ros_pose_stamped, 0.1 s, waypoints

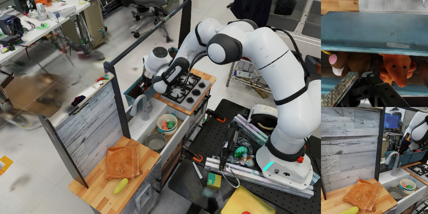R 758 -83 268, 39 -6 -92, -5 99 -9, 56. Camera 88 700 1267, 38 -54 -75, -82 -57 0
pose: {position: {x: 0.7583, y: -0.0828, z: 0.2678}, orientation: {x: -0.035, y: 0.979, z: -0.039, w: 0.199}}
gripper: {position: 0.0564}

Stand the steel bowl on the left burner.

pose: {position: {x: 0.7593, y: -0.0841, z: 0.2683}, orientation: {x: -0.035, y: 0.977, z: -0.041, w: 0.204}}
gripper: {position: 0.0562}
